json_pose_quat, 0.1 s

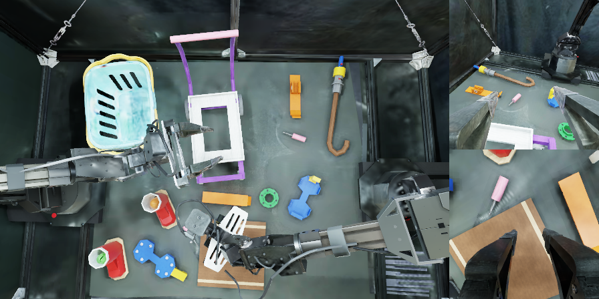R -98 44 86, 10 39 -92, 87 -47 -10, 28. L 106 44 247, 27 -96 -2, -96 -27 12, 59. Camera 3 7 866, 15 2 -99, 1 -100 -1
{"right": {"position": [-0.098, 0.044, 0.086], "rotation": [0.144, -0.846, -0.492, -0.145], "gripper": 0.028}, "left": {"position": [0.106, 0.044, 0.247], "rotation": [0.457, 0.594, -0.397, 0.530], "gripper": 0.059}}

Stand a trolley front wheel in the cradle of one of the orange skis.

{"right": {"position": [-0.070, 0.021, 0.082], "rotation": [0.148, -0.801, -0.561, -0.147], "gripper": 0.038}}
